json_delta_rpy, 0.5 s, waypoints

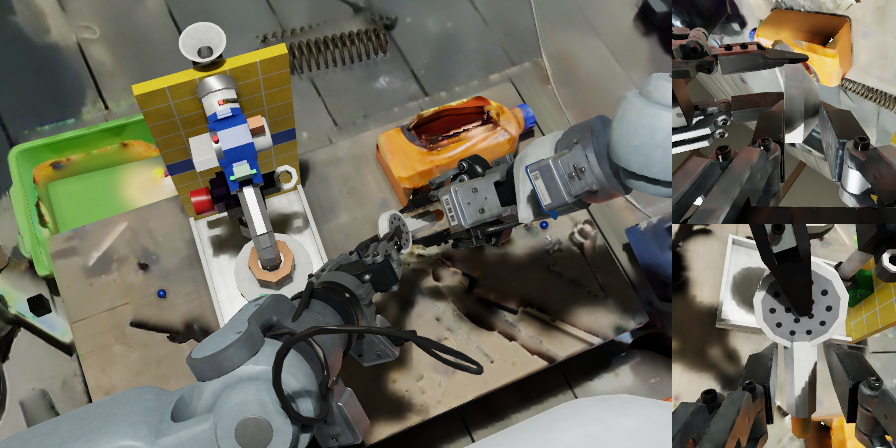R 368 -168 191, 29 62 -73, 93 -1 35, 31. L 358 -139 215, 49 -63 -60, 25 76 -60, 20. Camera 100 30 984, 35 -15 -92, -39 -92 0

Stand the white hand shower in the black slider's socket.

{"right": {"position": {"x": -6.5, "y": -16.8, "z": 14.8}, "rotation": {"roll": 0.0, "pitch": 0.3, "yaw": -0.3}, "grip": 0.32}, "left": {"position": {"x": -0.1, "y": -0.1, "z": 0.0}, "grip": 0.00}}
